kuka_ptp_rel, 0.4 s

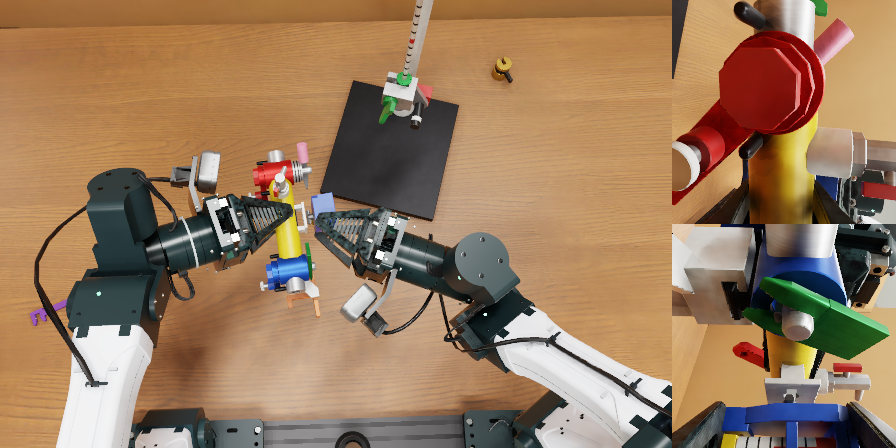R joints 37 75 27 52 -33 -90, 250 47 275, 36 93 6, -7 -4 100, 60. L joints 0 61 45 -20 65 -50, 264 99 283, 35 -91 -24, -2 -26 97, 28. Camera 34 43 928, 32 -1 -95, -3 -100 0

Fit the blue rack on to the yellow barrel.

R: PTP_REL {A1 0.68, A2 1.01, A3 0.06, A4 1.65, A5 0.74, A6 0.01}
R: GRIP(18.6)
L: PTP_REL {A1 0.00, A2 0.08, A3 0.07, A4 -0.12, A5 -0.04, A6 0.05}
L: GRIP(0.0)
